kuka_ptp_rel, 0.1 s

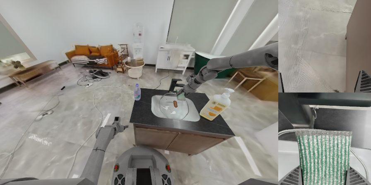R joints 59 -45 -149 -64 133 -38 -1, 648 -399 79, 35 7 -94, -3 -100 -8, 69. L joints 66 0 1 -103 -1 56 -1, 447 211 -182, 51 -3 -86, -1 -100 3, 119. Base. Camera 52 26 640, 75 0 -66, 0 -100 0

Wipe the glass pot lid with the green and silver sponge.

R: PTP_REL {A1 -3.32, A2 1.68, A3 0.00, A4 4.99, A5 -0.58, A6 -0.33, A7 3.19}
R: GRIP(66.4)
